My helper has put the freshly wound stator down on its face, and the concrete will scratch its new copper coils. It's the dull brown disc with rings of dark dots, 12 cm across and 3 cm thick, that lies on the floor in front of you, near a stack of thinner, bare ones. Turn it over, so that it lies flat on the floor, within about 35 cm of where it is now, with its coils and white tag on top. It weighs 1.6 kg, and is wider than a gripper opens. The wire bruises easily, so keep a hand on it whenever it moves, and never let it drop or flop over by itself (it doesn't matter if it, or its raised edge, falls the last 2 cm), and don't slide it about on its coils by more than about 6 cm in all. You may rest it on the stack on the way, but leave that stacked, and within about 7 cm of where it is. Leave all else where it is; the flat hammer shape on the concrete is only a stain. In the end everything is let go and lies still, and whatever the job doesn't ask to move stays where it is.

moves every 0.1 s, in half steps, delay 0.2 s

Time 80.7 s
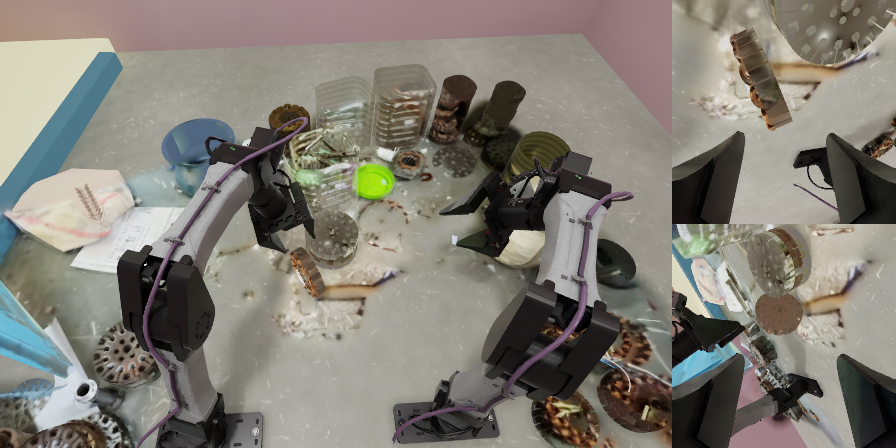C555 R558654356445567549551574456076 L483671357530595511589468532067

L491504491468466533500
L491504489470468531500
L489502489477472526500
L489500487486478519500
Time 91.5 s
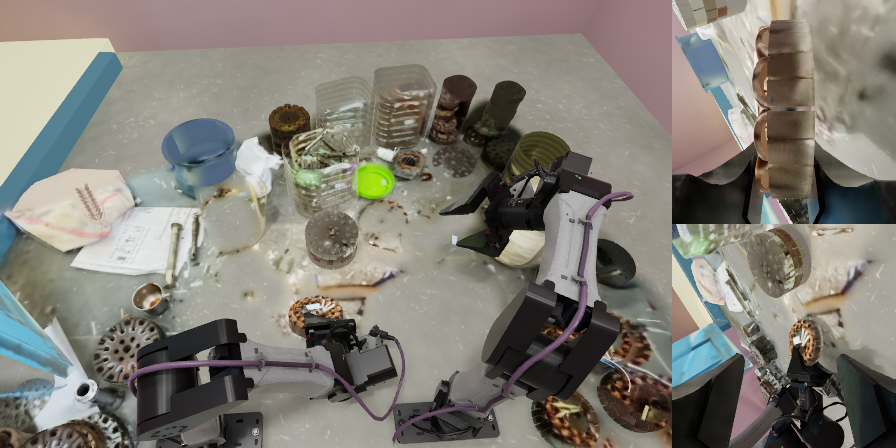C555 R558654356445567549551574456076 L488698323484555582502583445028

L540496504523496470490
L540498501527498475490
L540500501529498475490
L540496501523498472490
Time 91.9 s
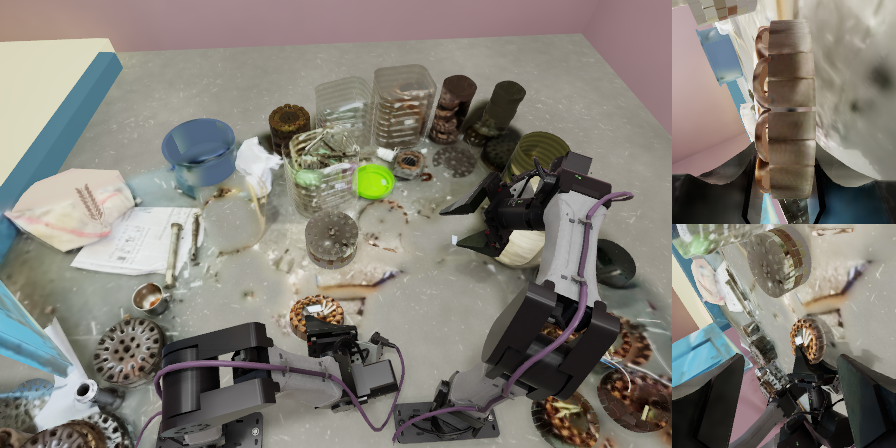C555 R558654356445567549551574456076 L488700323483544588500589455028

L540492502516498470490
L538488504508498467490
L538488504506498466490
L538486504506498468490
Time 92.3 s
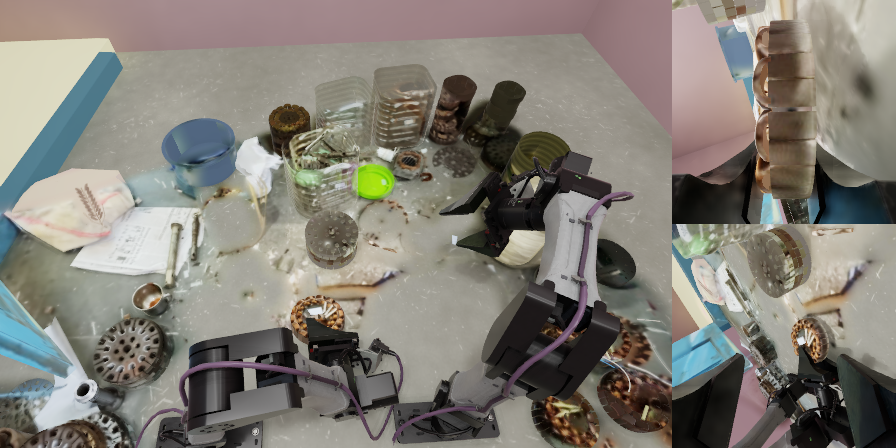C555 R558654356445567549551574456076 L488702322483536592497593463028

L538486504506498468490
L538486504505498470490
L538486504505500472490
L536486506503500476490
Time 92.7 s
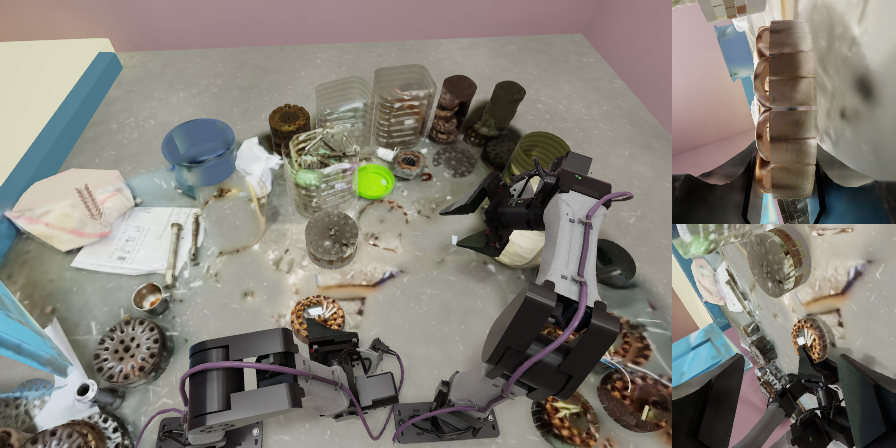C555 R558654356445567549551574456076 L489702322483535592499593464028

L534486506503500476490
L534486504502500478490
L534486504502500478490
L532486504502500478490
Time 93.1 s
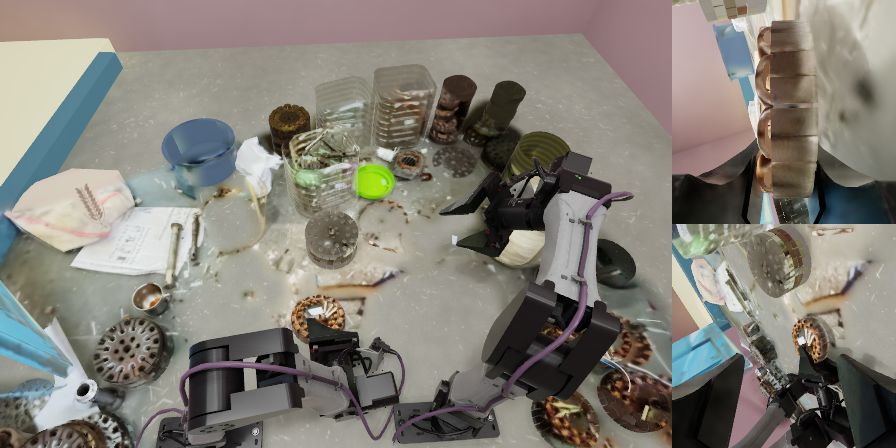C555 R558654356445567549551574456076 L489702322483535592501593464028

L532486506502500480490
L530486503502500482490
L524484503504502486490
L516484502503502490490
